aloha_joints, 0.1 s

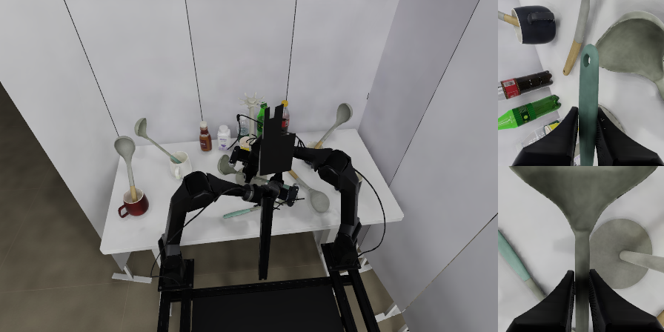R joints 49 105 -87 -7 58 -19, 295 14 130, 25 22 -94, 92 -36 16, 12. L joints -74 110 -70 76 43 -10, 257 -105 103, 74 -32 -59, -49 34 -80, 14. Camera -544 105 1044, 69 -8 -71, -12 -99 0
[-1.293, 1.924, -1.228, 1.323, 0.751, -0.177, 0.14, 0.861, 1.833, -1.520, -0.118, 1.004, -0.327, 0.12]

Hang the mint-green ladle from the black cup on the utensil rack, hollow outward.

[-1.287, 1.921, -1.225, 1.322, 0.739, -0.177, 0.00, 0.861, 1.833, -1.520, -0.118, 1.004, -0.327, 0.00]
